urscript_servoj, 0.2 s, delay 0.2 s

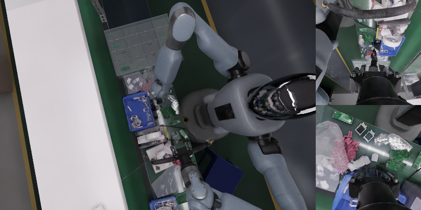R joints -111 -59 50 115 -35 26 -20, 397 -203 63, 10 3 -99, -37 93 -1, 34. L joints 80 41 -59 -115 90 -16 -52, 358 50 368, 0 -71 -70, 100 0 0, 45. Camera 436 -23 1200, -4 -13 -99, -96 27 0
servoj([-1.9321, -1.0364, 0.8787, 2.0054, -0.6029, 0.4527, -0.3461]) # right
rq_move(171) # right
servoj([1.4008, 0.7087, -1.0363, -2.0066, 1.5626, -0.2825, -0.9013]) # left
rq_move(144) # left

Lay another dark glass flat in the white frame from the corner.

servoj([-2.0024, -1.0837, 0.9174, 1.8993, -0.7286, 0.5286, -0.2385]) # right
rq_move(170) # right
